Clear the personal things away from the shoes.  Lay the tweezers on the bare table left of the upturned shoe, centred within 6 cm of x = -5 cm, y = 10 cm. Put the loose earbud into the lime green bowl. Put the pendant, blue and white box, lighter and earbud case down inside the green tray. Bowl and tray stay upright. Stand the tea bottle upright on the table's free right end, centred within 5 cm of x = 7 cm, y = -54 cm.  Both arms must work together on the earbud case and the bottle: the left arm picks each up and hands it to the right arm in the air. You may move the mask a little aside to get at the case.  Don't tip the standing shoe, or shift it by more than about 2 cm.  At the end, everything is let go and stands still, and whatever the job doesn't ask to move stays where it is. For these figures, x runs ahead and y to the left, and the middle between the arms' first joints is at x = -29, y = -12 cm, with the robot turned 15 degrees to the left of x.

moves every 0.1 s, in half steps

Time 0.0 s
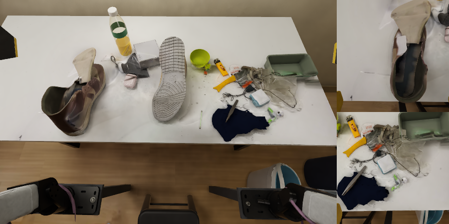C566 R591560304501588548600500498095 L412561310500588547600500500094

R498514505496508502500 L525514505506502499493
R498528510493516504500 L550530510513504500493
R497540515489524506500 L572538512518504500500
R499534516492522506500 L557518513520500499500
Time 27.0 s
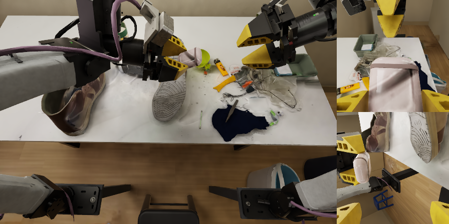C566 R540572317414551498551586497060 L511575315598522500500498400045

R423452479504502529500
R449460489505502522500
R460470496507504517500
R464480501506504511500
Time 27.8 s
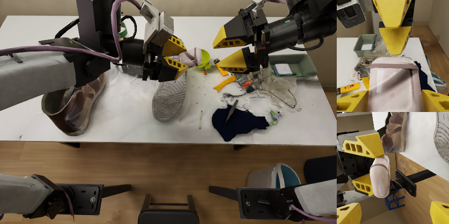C566 R527572316410544498544590494060 L511575315598522500500498400045

R478482493508500507500
R477482492507500505500
R479480491509500504500
R485478492509500504500
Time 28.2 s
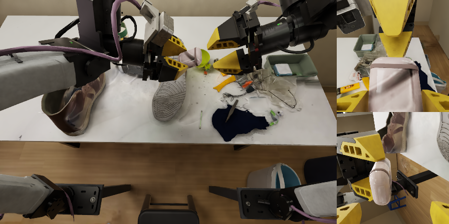C566 R524573316410543498543590493060 L511575315598522500500498400045

R492478493509500504500
R495478496509500504500
R496480493508500502500
R497480490508498502500
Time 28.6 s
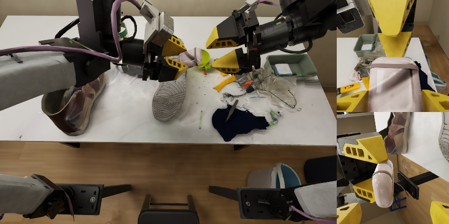C566 R523573316410543499543590494060 L511575315598522500500498400045

R497482490508498502500
R497482490508498502500
R497482490508498502500
R497482490508498502500
R497480490508498502500
R497482490508498502500
R497482490508498502500
R498484492508498502500
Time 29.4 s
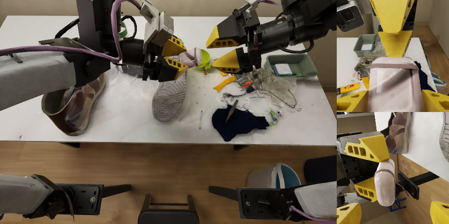C566 R523572316409543499542590494060 L511575315598522500500498400045

R498486492506498503500
R496486493506498503500
R496486493506498503500
R496486493506498503500
R498486492506498503500
R498486492506498503500
R496486493505498502500
R497488495
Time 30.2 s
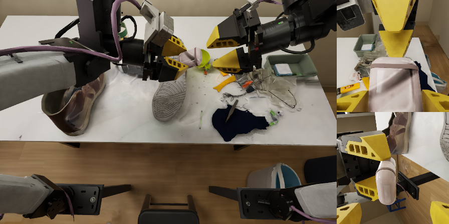C566 R523572315409542500542590495060 L511575315598522500500498400045

R497490495
R498490496
R498490496
R498488496
R498488496
R498488496
R498488496
R498490496
R498490496
R498490496
R498492496
R499492498
R499492498
R499494498
R499492498
R499492498
R499494498
R499494498
R499494498
R481500499
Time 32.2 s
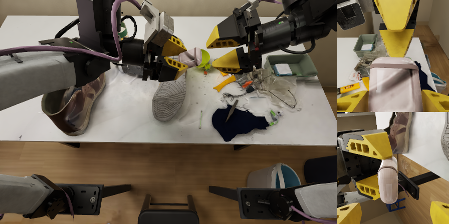C566 R523571315409542499542591496060 L511575315598522500500498400045

R465506498
R457512500
R469512505
R477512512502506499500
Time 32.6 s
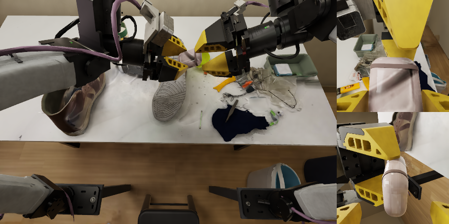C566 R517572313409541497541591498060 L511575315598522500500498400045

R482512514502506499500
R481512512502506499500
R483510511501506497500
R488510511501506497500
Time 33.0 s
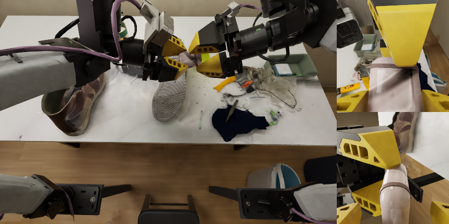C566 R514574314409541497541591497060 L511575315598522500500498400045

R490508510503506496500
R487510509503504496500
R489510508
R493508508
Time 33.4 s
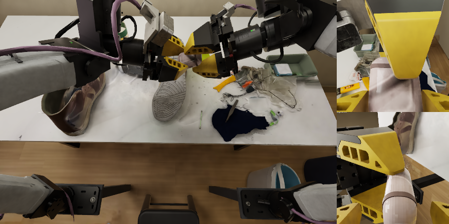C566 R511574314409541498541591498060 L511575315598522500500498400045

R498508510
R500510509
R502510508
R502510508
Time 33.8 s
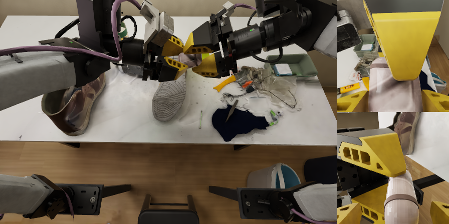C566 R511574314409541498541591498060 L511575315598522500500498400045

R501510506
R501510506
R501510506
R502510508
R501508506
R501508506
R501506506
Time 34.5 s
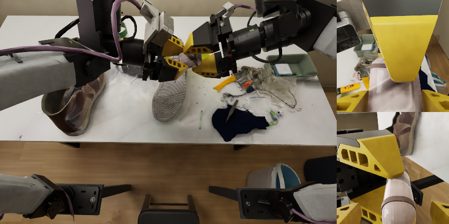C566 R511574314409541499541591498060 L511575315598522500500498400045

R500506504
R500506504
R500506504
R500506504
R500506504
R502506504
R501504502
hold
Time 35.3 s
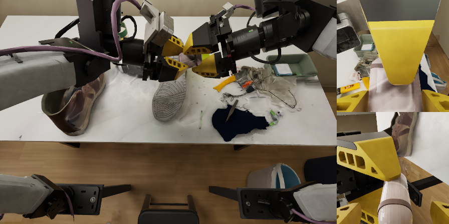C566 R511575315409542499542591498060 L511575315598522500500498400045

hold
R501500502500502500495
R501500502500502500495
R501500502500500500492
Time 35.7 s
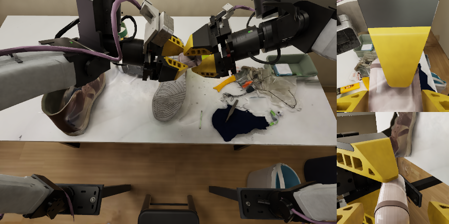C566 R511575315409542500542591497054 L511575315598522500500498400045

R500498500501500502492
R500496500501500502492
R500496500501500502492
R500496500501500502492
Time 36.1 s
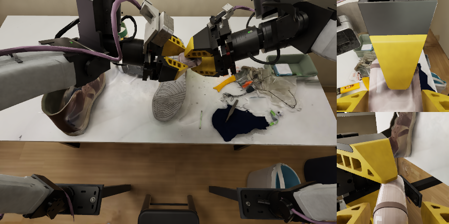C566 R511576315409542500542591497042 L511575315598522500500498400045

R500496500501500502492
R502496499501500502492
R502496499500500500492
R501496497500500500492
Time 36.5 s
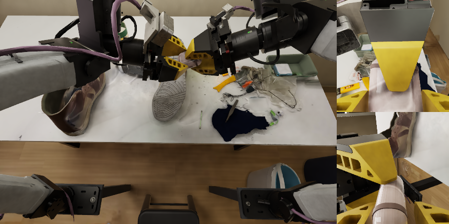C566 R511576315409542500542591497030 L511575315598522500500498400045

R501496497500500500492
R502496499500500500492
R502494499500500500492
R502496499500500500492
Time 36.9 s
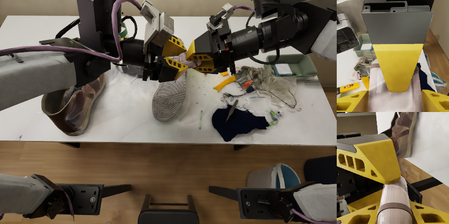C566 R511575315409542500542591497020 L511575315597522499500498400045

R502498499500500500492
R502498499500500500495
R502496499500500500495
R502496499500500500506
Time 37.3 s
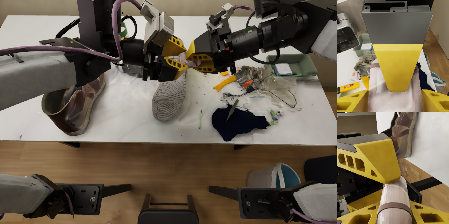C566 R511575315409542500542591497020 L511575315597522499500498400045

R504496498
R504498498
R502498499
R502496499
R502496499
R502498499
R502496499
R504498498
R502498499
R502496499
R502496499
R502496499
R504498498 L500498500502500499540
R502496499 L500498500502500499540
R502496499 L501500497500500500523
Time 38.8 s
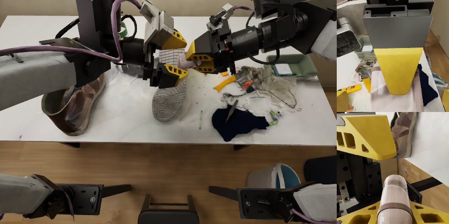C566 R511575315409542500542591497020 L511575316598521500500499400084

R502496499 L499504498
R502496499 L499506498
R502496499 L499506498
R529484498 L470500498
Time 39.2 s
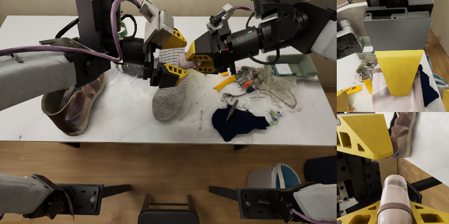C566 R511576315409542500542591497020 L511574316598521500500500400084

R554472499 L440494498
R551470498 L443494494
R564472505501504502500 L434494494495498503500
R567482503498508501500 L433504493491498505500
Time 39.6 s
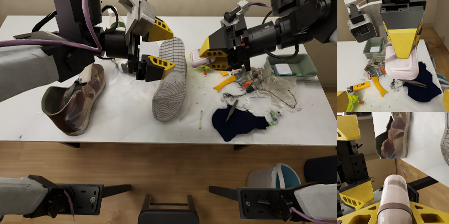C566 R520574316410544503544589494020 L502570318598520503503502400084

R555484500498506501500 L447516490489500506500
R560492511497514499500 L451520501487488509500
R562500515496520497500 L457522505485478510500
R561506517495522496500 L459522508485474510500
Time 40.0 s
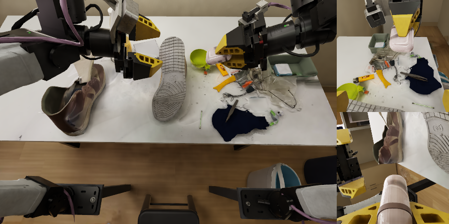C566 R530574319412546509545588487020 L495570320597522509509500400084

R572518525494528492500 L453520523484466513495
R575528526490530490500 L451520535482462514495
R569530524487530489500 L454526533480462513495
R573530527487532489500 L453528534480460513495
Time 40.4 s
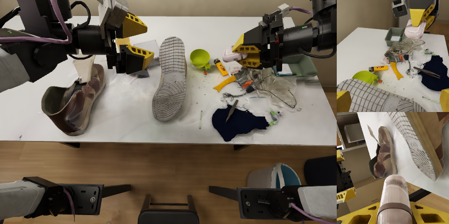C566 R541578323416551520547585477020 L489569325594526523524498403078

R577530529489534488500 L451526535480458513500
R571526528490532490500 L452526532480460513500
R575528530490534490500 L450528533480458513500
R578528531489534488500 L447528537480456513500
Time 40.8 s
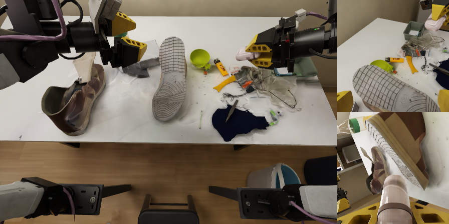C566 R552582327424557530546581464020 L483570330587531538541496409076

R572528530490532490500 L450524533481460512500
R576532532489534488500 L447522537483458511495
R580538535487534489500 L445516538483456511495
R574538533487532489500 L449510536486460512500
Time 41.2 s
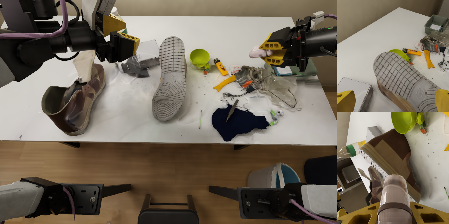C566 R563585330433563540545577454020 L477573335577538551557493418071

R580544535485534490500 L445506538488458511495
R583548537485536490500 L442504540488456511495
R579542537487534489500 L446508535488458511500
R584542539487536489500 L444508536488456511500
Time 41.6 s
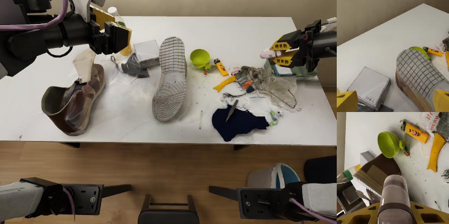C566 R574590334443569545540571443020 L471572341566543562571493430067

R586542543487536489500 L441510538486456512500
R582536540489534488500 L444514536485458510500
R587534544489536488500 L442516540485456510495
R590532543491538487500 L440526541481454512495
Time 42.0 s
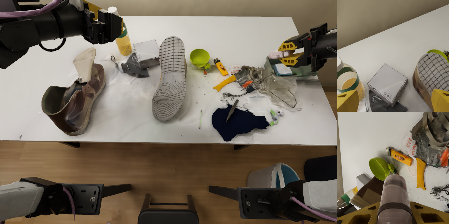C566 R584595338454575549534565432020 L465570346552546572583495444064

R585530541491536487500 L443532537481458512500
R590534541491538487500 L441532538481456512495
R593534543488538486500 L441532538481454512495
R588532542491536487500 L446530535483458511500
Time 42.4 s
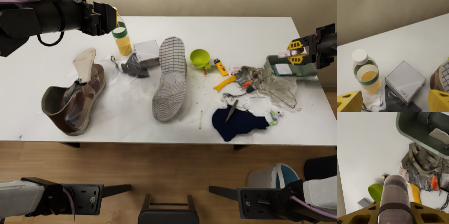C566 R595599343467580551526559424020 L458570352537551578591496459058

R594534541491538487500 L448534539483460511500
R597536537490540485500 L452540541483462511500
R589532536491536487500 L457540539485466510500
R589534536490538485500 L469554548489474508500
